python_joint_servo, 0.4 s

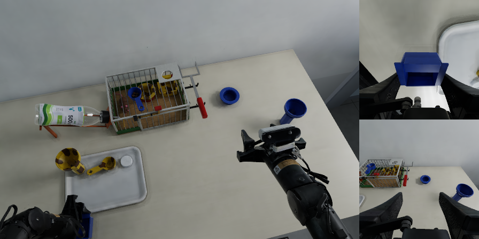R joints 1 54 -31 -4 11 4, 304 -302 258, 89 -1 -46, 0 -100 1, 75. L joints -8 86 -32 -24 41 -72, 197 215 63, 2 -25 -97, 99 -15 6, 76. Camera 68 -40 864, 46 -10 -88, -21 -98 0
right.servo_j([0.018, 0.949, -0.545, -0.068, 0.199, 0.078])
right.gripper.move(0.075)
left.servo_j([-0.140, 1.504, -0.553, -0.425, 0.717, -1.251])
left.gripper.move(0.076)

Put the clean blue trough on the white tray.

left.servo_j([-0.130, 1.523, -0.534, -0.439, 0.739, -1.250])
left.gripper.move(0.063)
